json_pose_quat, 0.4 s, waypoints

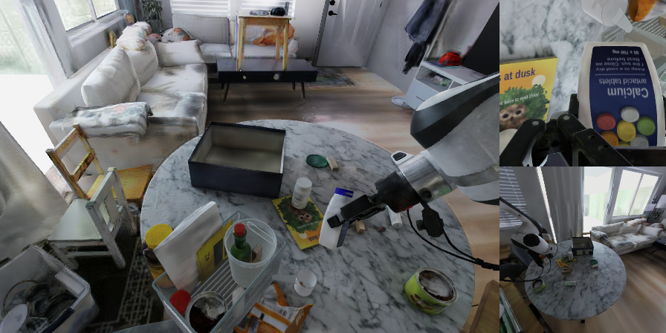R 478 49 155, 43 51 -75, 5 81 58, 67. Camera 358 441 591, 57 -53 -63, -65 -76 5
{"arm": {"position": [0.478, 0.049, 0.155], "rotation": [0.201, 0.091, 0.930, 0.295], "gripper": 0.067}}

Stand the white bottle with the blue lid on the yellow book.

{"arm": {"position": [0.535, 0.011, 0.115], "rotation": [0.328, -0.130, 0.920, 0.174], "gripper": 0.027}}
